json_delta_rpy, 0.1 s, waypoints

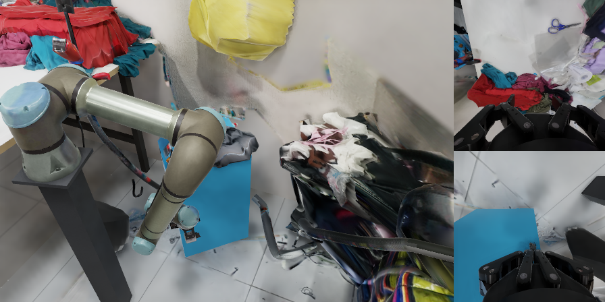R 234 -551 -533, 49 25 -83, -45 89 0, 0. L 374 323 426, 48 -2 -88, 3 100 -1, 87. Camera -635 -864 652, 75 11 -65, 13 -99 -1

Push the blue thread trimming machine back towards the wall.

{"right": {"position": {"x": 5.3, "y": 10.6, "z": 5.5}, "rotation": {"roll": 0.6, "pitch": -0.6, "yaw": 0.6}}}
